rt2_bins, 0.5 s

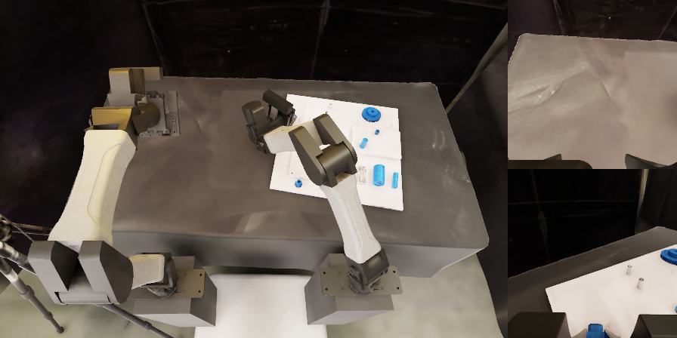R 522 -111 19, 73 -66 -17, -67 -74 0, 17. L 333 248 212, 72 0 -69, 0 -100 0, 73. Camera -145 14 821, 51 0 -86, -1 -100 -1

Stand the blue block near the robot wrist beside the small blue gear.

0 122 125 155 138 135 129 255 128 128 128 128 128 128 3
